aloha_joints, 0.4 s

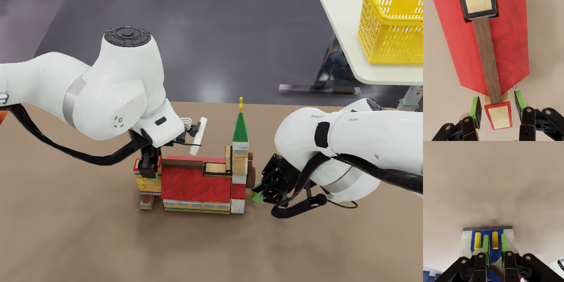R joints 7 1 18 -141 54 146 73, 438 -126 50, 2 52 -86, -100 3 0, 19. L joints -73 2 41 -123 -1 125 60, 457 116 123, 0 1 -100, -100 2 0, 52. Camera 12 -32 778, 62 3 -78, 4 -100 0
[-1.279, 0.029, 0.711, -2.142, -0.015, 2.174, 1.052, 0.60, 0.128, 0.019, 0.314, -2.463, 0.943, 2.551, 1.273, 0.22]

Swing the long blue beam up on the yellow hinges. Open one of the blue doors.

[-1.274, 0.051, 0.712, -2.157, -0.036, 2.206, 1.070, 0.59, 0.130, 0.028, 0.316, -2.460, 0.949, 2.559, 1.269, 0.23]
